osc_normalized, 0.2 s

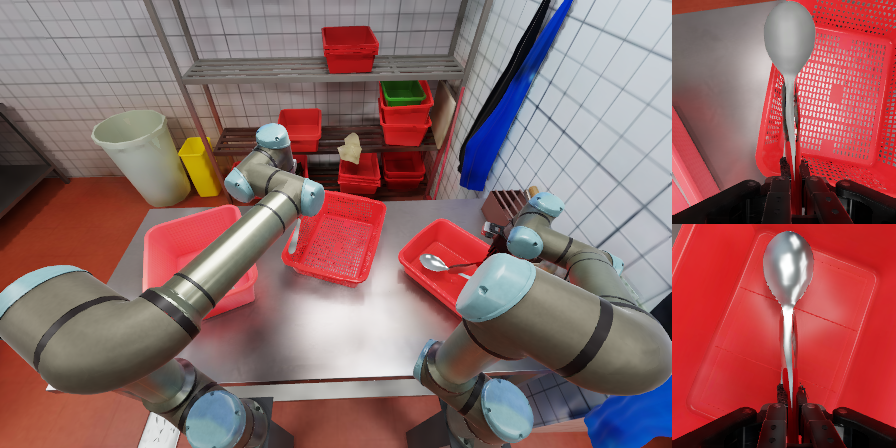R 431 -479 162, 7 12 -99, 87 -49 0, 9. L 545 184 328, 14 -2 -99, -15 -99 0, 9. Camera -94 53 986, 66 -1 -75, -3 -100 -1

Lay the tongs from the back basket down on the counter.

[0.000, 0.000, 0.000, 0.000, 0.000, 0.000, 1.00, 0.073, -0.247, -0.186, 0.002, -0.003, -0.088, 1.00]
